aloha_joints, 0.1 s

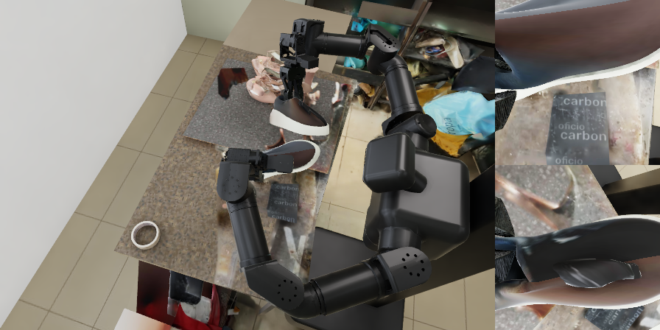R joints 64 -112 -70 -80 -44 -36 104, 394 -325 160, -27 41 -87, 66 74 14, 14. L joints -99 36 -81 -92 20 -21 -84, 425 -6 172, -11 -42 -90, -21 89 -40, 22. Camera 297 515 1101, 17 -49 -86, -94 -33 0
[-1.732, 0.630, -1.410, -1.610, 0.352, -0.369, -1.458, 0.24, 1.121, -1.950, -1.215, -1.396, -0.773, -0.627, 1.812, 0.15]

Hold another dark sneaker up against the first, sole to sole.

[-1.748, 0.592, -1.418, -1.625, 0.303, -0.356, -1.441, 0.00, 1.039, -1.975, -1.108, -1.360, -0.763, -0.715, 1.812, 0.00]
